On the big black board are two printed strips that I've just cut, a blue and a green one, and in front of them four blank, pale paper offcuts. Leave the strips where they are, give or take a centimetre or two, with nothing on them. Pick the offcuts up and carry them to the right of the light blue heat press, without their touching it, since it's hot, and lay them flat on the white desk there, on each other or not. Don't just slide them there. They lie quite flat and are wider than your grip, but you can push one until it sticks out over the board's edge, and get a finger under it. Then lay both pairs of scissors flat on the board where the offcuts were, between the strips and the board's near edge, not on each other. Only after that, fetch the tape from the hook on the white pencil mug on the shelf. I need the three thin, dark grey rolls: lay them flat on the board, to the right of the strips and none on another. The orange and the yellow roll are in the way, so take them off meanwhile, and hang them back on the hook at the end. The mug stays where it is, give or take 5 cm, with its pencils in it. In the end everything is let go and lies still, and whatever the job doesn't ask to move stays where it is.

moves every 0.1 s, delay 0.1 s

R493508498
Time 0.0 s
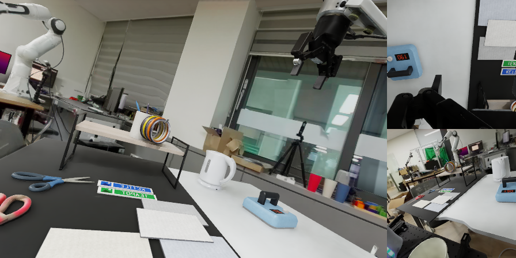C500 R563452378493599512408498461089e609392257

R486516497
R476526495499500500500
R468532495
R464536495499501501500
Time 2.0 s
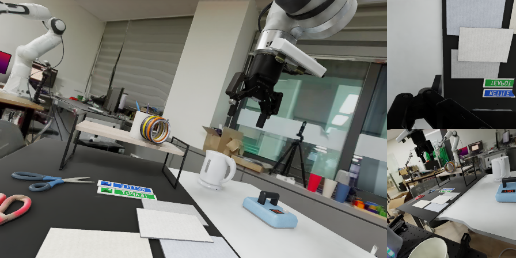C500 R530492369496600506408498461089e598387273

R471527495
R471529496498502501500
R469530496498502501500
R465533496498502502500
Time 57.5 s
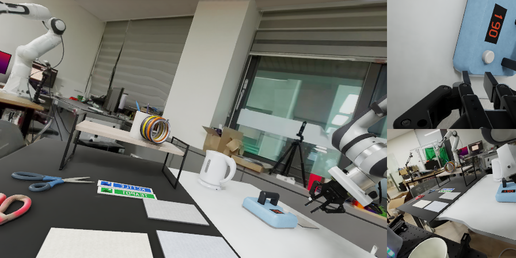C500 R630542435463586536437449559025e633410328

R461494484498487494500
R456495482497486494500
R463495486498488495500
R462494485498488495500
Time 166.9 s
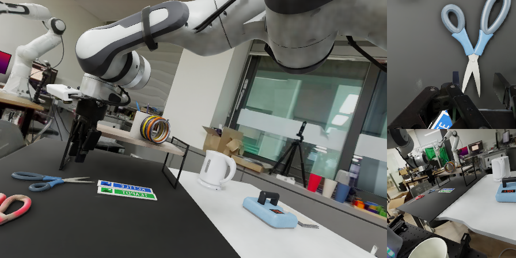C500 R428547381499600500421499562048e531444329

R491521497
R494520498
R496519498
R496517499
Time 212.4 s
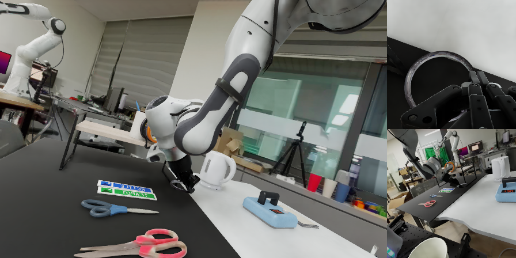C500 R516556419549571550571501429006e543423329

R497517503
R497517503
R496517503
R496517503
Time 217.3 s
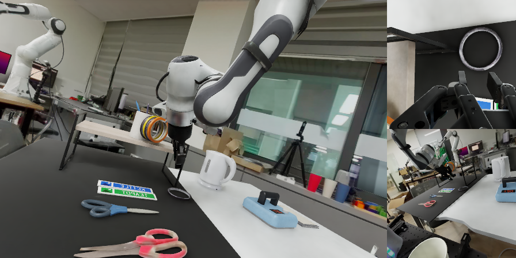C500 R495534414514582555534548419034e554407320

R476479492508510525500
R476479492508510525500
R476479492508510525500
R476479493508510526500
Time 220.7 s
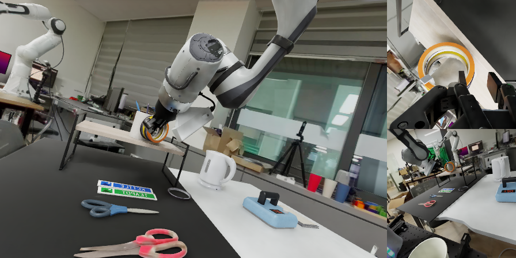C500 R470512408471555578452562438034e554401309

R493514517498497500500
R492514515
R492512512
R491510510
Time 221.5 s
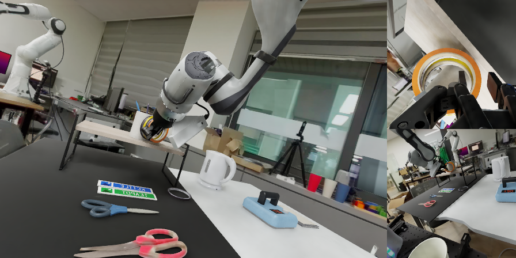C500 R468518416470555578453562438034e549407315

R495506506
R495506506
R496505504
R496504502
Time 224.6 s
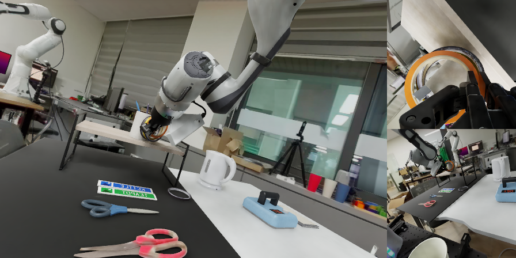C500 R465516418468555577453561436011e549408316

R546488468
R550487464
R543486469
R546491475499501494490
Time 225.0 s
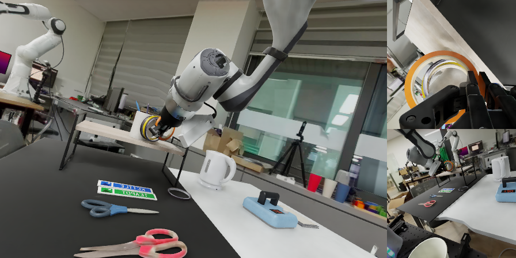C500 R474516412468558575455560434011e554403313

R549498480497499489490
R541499486498499489490
R541505492495498485490
R540510497492497481490
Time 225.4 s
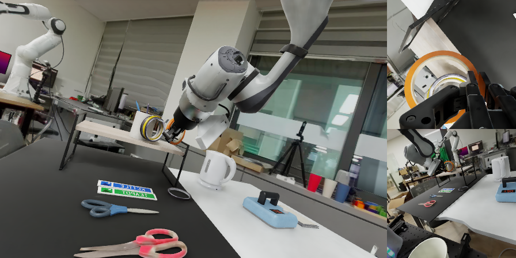C500 R485517409472562573460562432011e560399311

R542515500490496477490
R541516502490495476490
R531514500492496482490
R531518500491495481490
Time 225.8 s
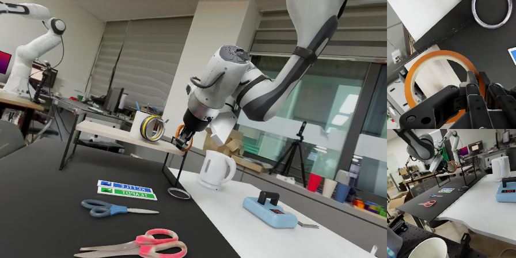C500 R495520411483573567475562426011e561399312

R534521500490495479490
R540525502488494475490
R547527505488494473490
R548528504487494472490
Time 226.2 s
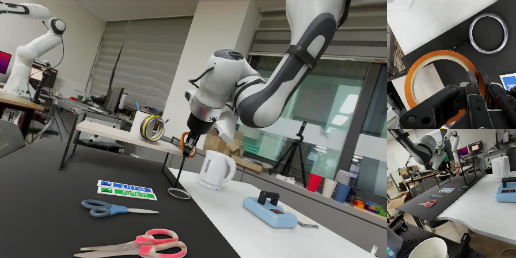C500 R503525413495580560491559420010e561399314

R547527502486495473490
R545527501486495473490
R543525503486494473490
R542525505486494473490
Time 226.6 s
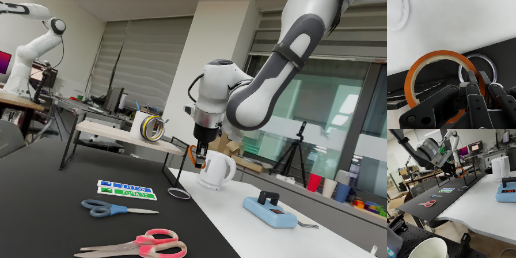C500 R516532416514585550510549414010e561401317

R541526506486495473490
R540527506486495473490
R539527506485495473490
R539527506485495473490
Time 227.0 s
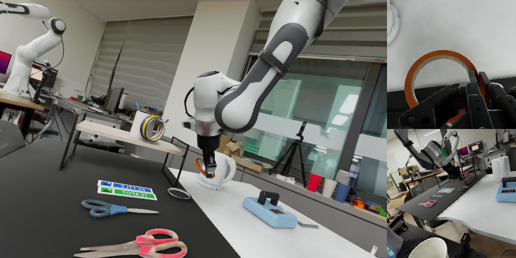C500 R528539419533584542526535410010e558405322

R539526507485496473490
R538526507485496474490
R537526506485496474490
R529528503488498479490
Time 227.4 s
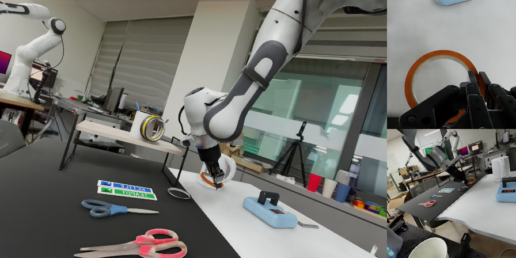C500 R539546422553577536538516409010e553413328

R521531501490499484490
R513531498493500490490
R508527497495501494490
R506520496496501496490
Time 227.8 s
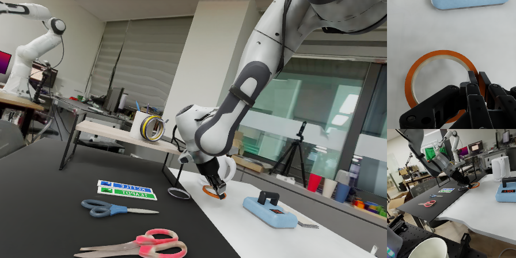C500 R544555424562572532542504410010e548422333

R505515496497501497490
R504512495497502498490
R504511495497502498490
R504509495497502498490
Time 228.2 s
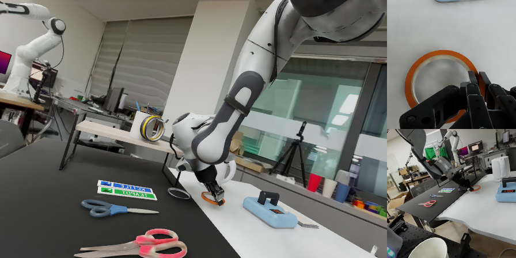C500 R545560425563571532543502410010e546426335

R504509494498502499490
R504509494498502499490
R504509494498502499490
R503509494
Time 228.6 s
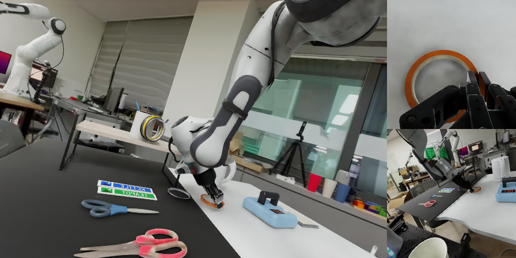C500 R545563425564570532543502410010e546428336

R503507494
R503504494
R503502495
R503501495
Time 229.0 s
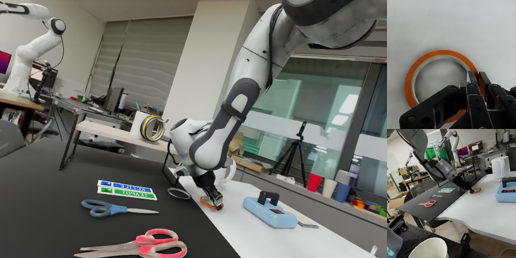C500 R545564425564570531543501410010e545429336

R503501495499502500523
R502501495499502500523
R502500496499501499523
R502500497499501499514
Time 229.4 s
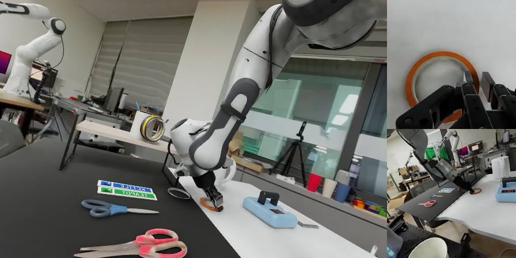C500 R545565424564571530542501409024e545429336

R502499497499500499506
R502499498
R501498498
R501498498
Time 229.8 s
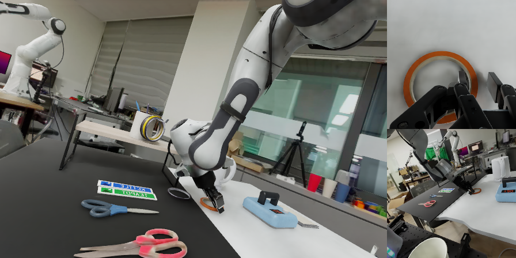C500 R546565424564571530541501409034e545430336

hold
hold
hold
hold
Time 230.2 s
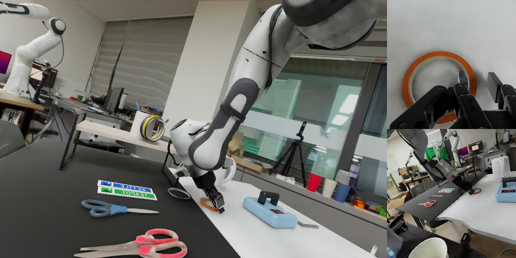C500 R546565423565571529541500409034e545430336

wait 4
R500490500
R500481500
R494464498502501503500
R488449496503502507500
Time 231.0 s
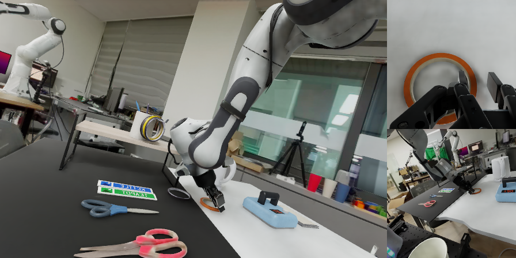C500 R546563424565570530542500409034e546428336

R476450492506503513500
R467457488508504518500
R473473487507504516500
R470481486509504519500
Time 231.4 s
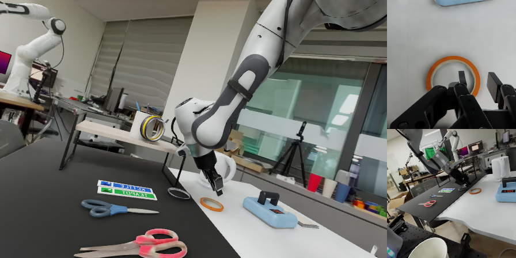C500 R538549424557575532539509408034e550419331

R466485487510505521500
R473489489508505518500
R469485489509505519500
R465483489510505521500
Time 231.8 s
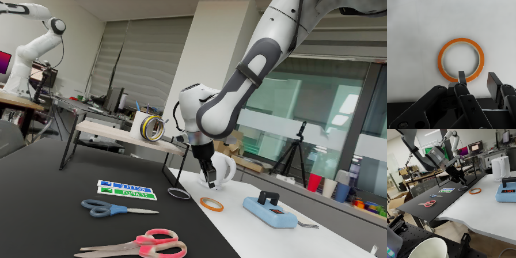C500 R529545421545582536533522408034e553412327

R471486491509504517500
R469483490509505518500
R465481491511505520500
R472484494509504517500
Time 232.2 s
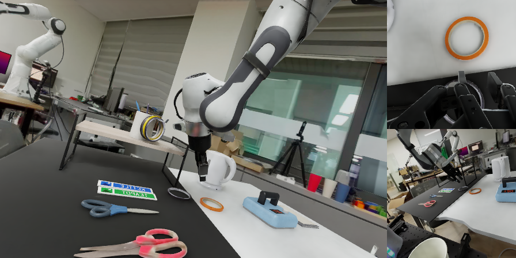C500 R519540419532586541524534409034e555408324

R471482493510504518500
R468480494511504520500
R475483495510503517500
R472482493510504518500
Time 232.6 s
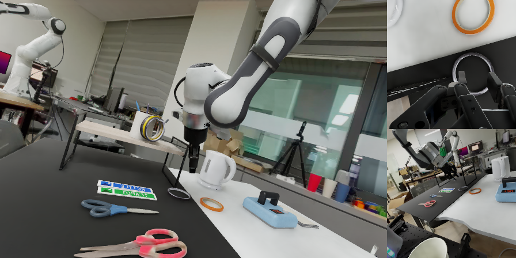C500 R509535417518586547513545412034e557405320

R467480492510505520500
R473484494508504517500
R470482493509504518500
R467480493510504520500
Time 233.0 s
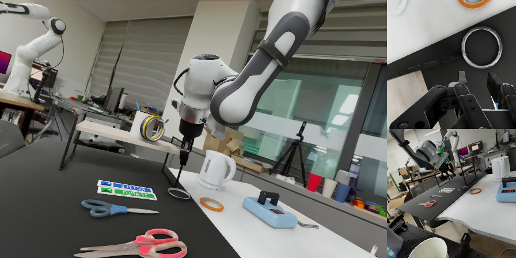C500 R500530415506584554500554416034e557403317

R474484494508503517500
R471483492508503518500
R467481492509504520500
R472484494508503517500
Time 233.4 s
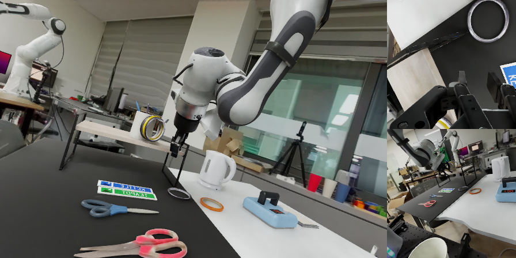C500 R491526413494579561487560421034e556402314

R467482495508503518500
R464481496509504519500
R468484498507503516500
R469486499507502515500
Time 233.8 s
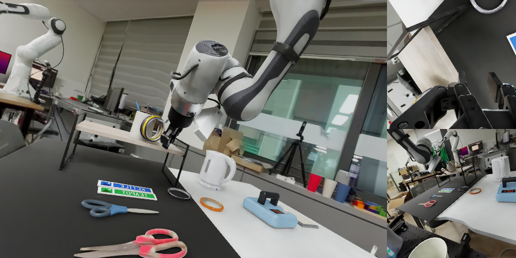C500 R482520410483571568473563427034e554402310

R473488500506502514500
R476490502506502512500
R479492503506502510500
R480494503505502509500
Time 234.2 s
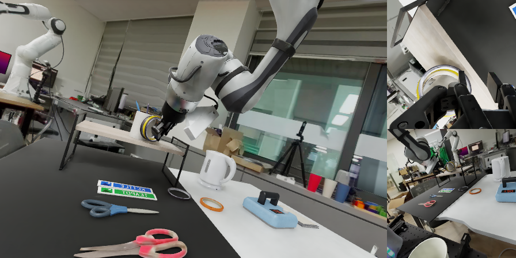C500 R475516409476565572462562432034e553402308

R485498503504501506500
R487499503504501505500
R488499503503500504500
R487499502503500505500
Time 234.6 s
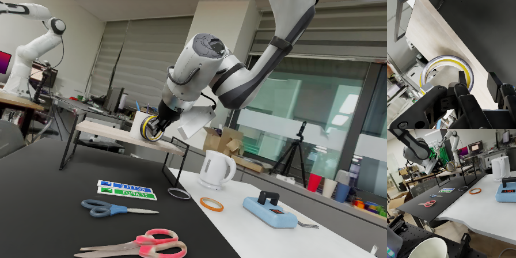C500 R472514408473561575457562434034e552402307

R486498502504500505500
R486498501504500505500
R488500501503500504500
R491501502502499502500
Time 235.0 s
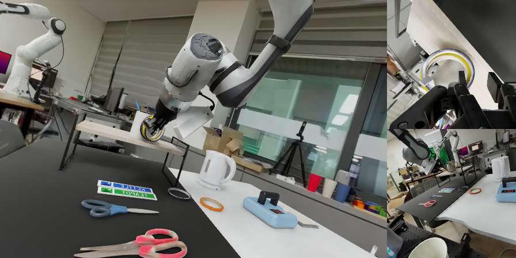C500 R470512408471557577453561436034e552402307

R493502503
R494502503
R495503503
R495503503
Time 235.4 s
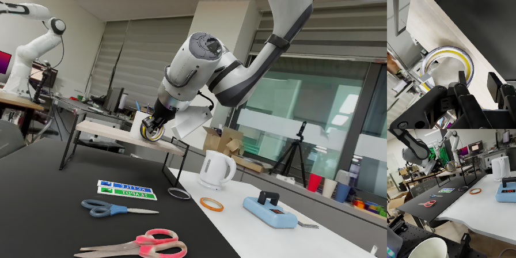C500 R469512408471557577452561437034e552402307

R495503503
R496504502
R497503502
R498502501
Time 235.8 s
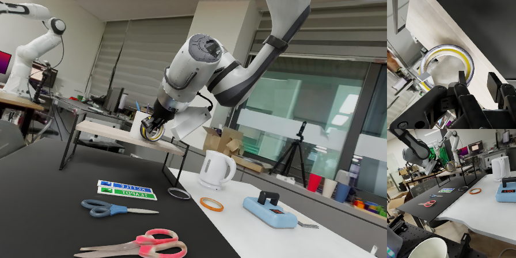C500 R468512408470556577453562437034e551403307

hold
hold
hold
hold
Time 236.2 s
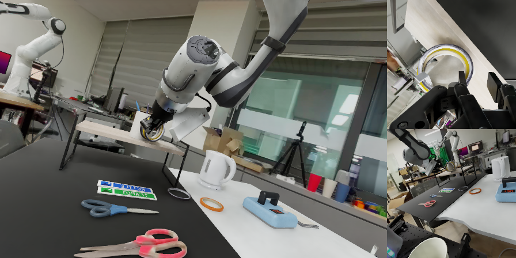C500 R467513409470556577453562437034e550404307

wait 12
R499503503
R497506508
R494511514500499500500
R491516520500498500500
R491517519
R489519518
R488518516
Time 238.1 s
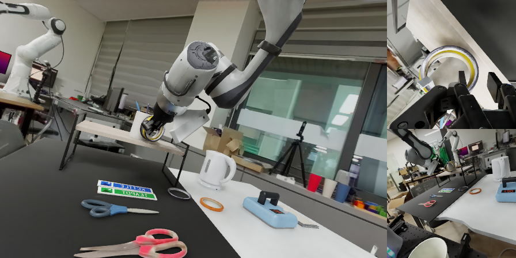C500 R467514413470555578453563437034e548405309

R487517514
R487516513
R488515512
R489514511
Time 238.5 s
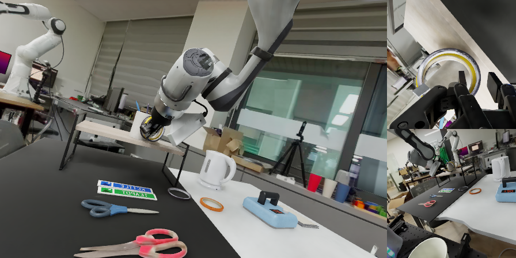C500 R466517416470555578454563438034e546408311

R490514511
R490514510
R491512508
R492511506
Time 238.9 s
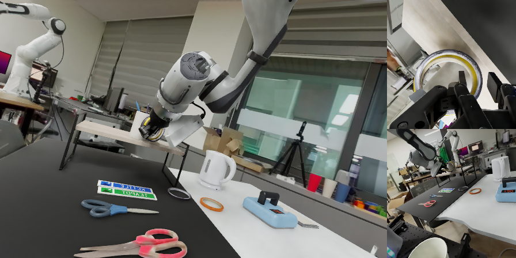C500 R465518418470555578454563438034e544411312

R493509504
R493509503
R494508502
R494508502
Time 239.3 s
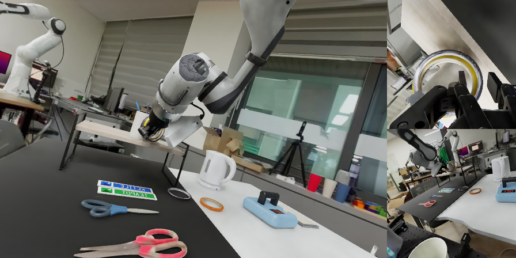C500 R464519419469555578454563437034e543412313

R495507503498499501466
R497505502499499500466
R498503502500499500469
R499501500500500500478
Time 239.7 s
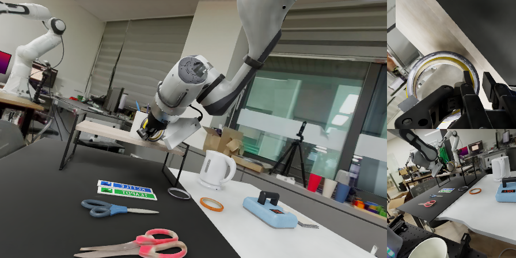C500 R463521420469556577454562436017e543413315

R499499499500500500487
R500499499500500500493
R501499499500500500494
R501499499500500500494
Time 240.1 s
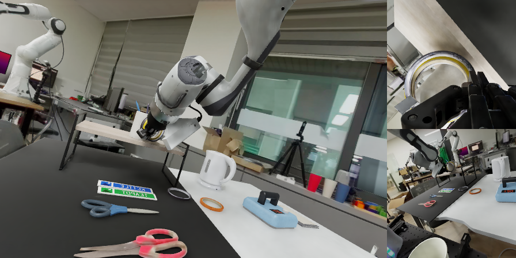C500 R463521420468556577454562436006e543413315

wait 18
R501493499
R501487499
R500482500
R501479500
R511484493
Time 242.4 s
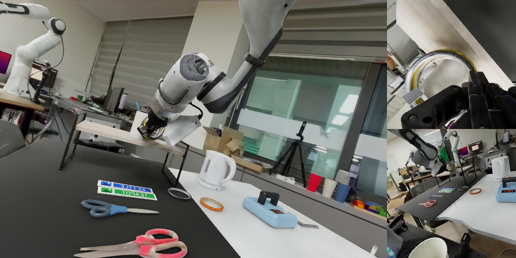C500 R462518420467556576454561436006e544412314

R521490486
R532495478
R539496474
R543493472
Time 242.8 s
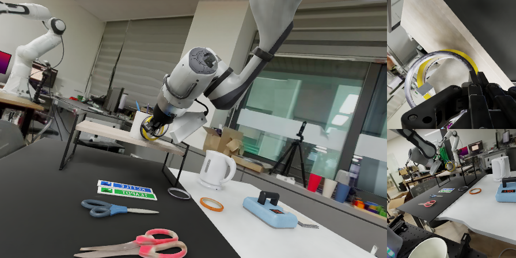C500 R467516416467557575455560434006e548407312

R535492477
R535494476500502497494
R536497476498502495494
R532498480499501494494
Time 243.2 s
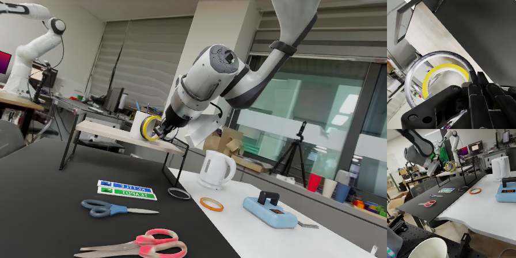C500 R478516408468559574456560433006e555401309

R528504486495501488494
R523510490491501483494
R517513493489500480494
R512511496491499483494
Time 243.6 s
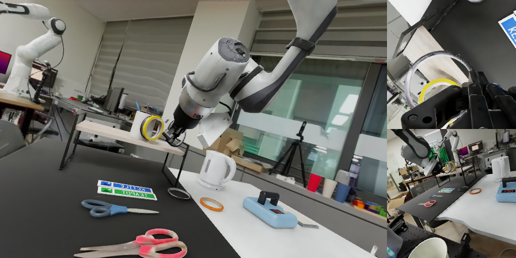C500 R486518402476567570461559430006e559398306

R512514496490498482494
R513516497489498481494
R512514498491499484494
R514517497489499482494
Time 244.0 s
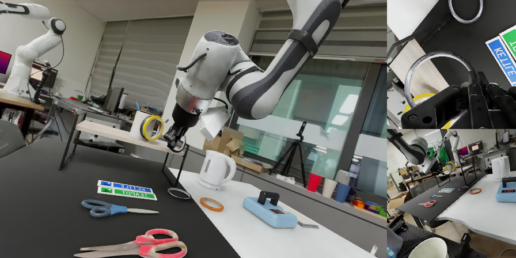C500 R488521400487577562471557423006e559398306

R517519496488499479494
R519521495485499477494
R519522494484499476494
R517522495483499476494
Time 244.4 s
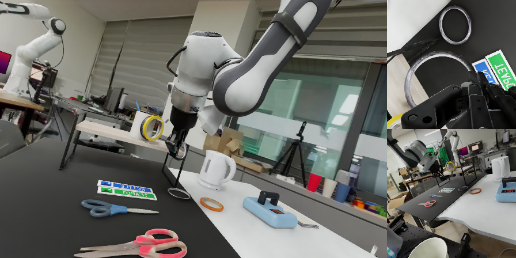C500 R493527397502585552482552416006e559398307

R515523496483499476494
R513526497483499476494
R511529498482499476494
R510531498482499476494
